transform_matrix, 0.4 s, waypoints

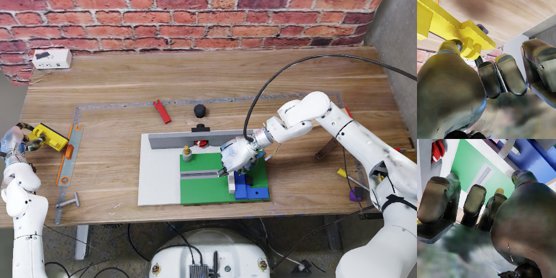R 432 -78 109, -24 3 -97, 0 -100 -3, 25, tips 42 -143 239, 43 -176 239, 32 -140 150, 53 -143 142, 67 -149 120. L 617 577 100, 66 -26 -71, 47 88 11, 29, tips -6 147 237, -7 188 237, 4 149 142, 22 154 132, 41 162 118. Camera 0 22 1123, 48 -2 -88, -5 -100 0
right matrix: 0.971 -0.005 -0.239 0.432 0.003 -0.999 0.033 -0.078 -0.239 -0.033 -0.970 0.109; gripper: 0.025; thumb: 0.042 -0.143 0.239; index: 0.043 -0.176 0.239; middle: 0.032 -0.140 0.150; ring: 0.053 -0.143 0.142; little: 0.067 -0.149 0.120
left matrix: -0.589 0.468 0.659 0.617 0.404 0.877 -0.262 0.577 -0.700 0.112 -0.705 0.100; gripper: 0.029; thumb: -0.006 0.147 0.237; index: -0.007 0.188 0.237; middle: 0.004 0.149 0.142; ring: 0.022 0.154 0.132; little: 0.041 0.162 0.118

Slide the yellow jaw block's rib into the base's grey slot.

right matrix: 0.971 -0.004 -0.239 0.431 0.004 -0.999 0.033 -0.078 -0.239 -0.033 -0.970 0.109; gripper: 0.027
left matrix: -0.431 0.737 0.521 0.564 0.582 0.668 -0.463 0.432 -0.689 0.104 -0.717 0.101; gripper: 0.000; index: -0.007 0.188 0.236
